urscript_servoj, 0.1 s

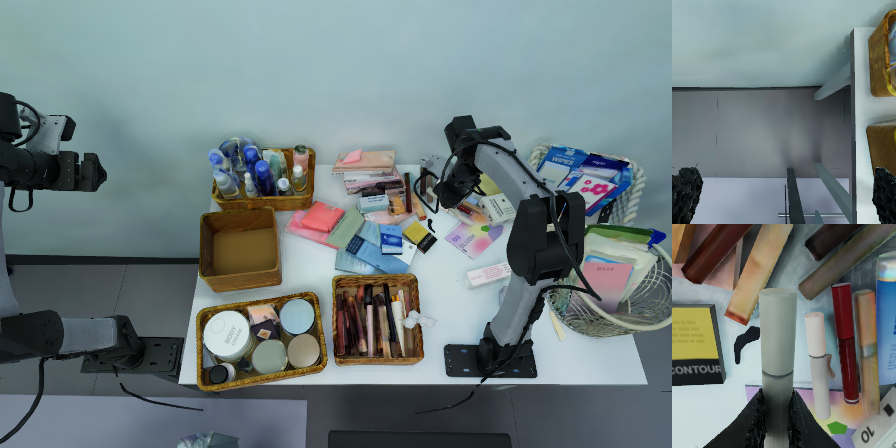R joints 11 111 89 -66 -1 -33, 363 -323 82, 3 3 -100, 70 -72 0, 14. L joints 12 76 98 -84 7 10, 275 442 303, 48 -1 -88, 0 -100 1, 94. Camera -153 -43 950, 46 -1 -89, 2 -100 2
servoj([0.1922, 1.9327, 1.5525, -1.1534, -0.0240, -0.5827]) # right
rq_move(217) # right
servoj([0.2127, 1.3297, 1.7169, -1.4581, 0.1146, 0.1813]) # left
rq_move(0) # left

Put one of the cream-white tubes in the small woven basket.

servoj([0.3097, 1.7680, 1.4658, -1.2503, -0.0174, -0.4750]) # right
rq_move(234) # right
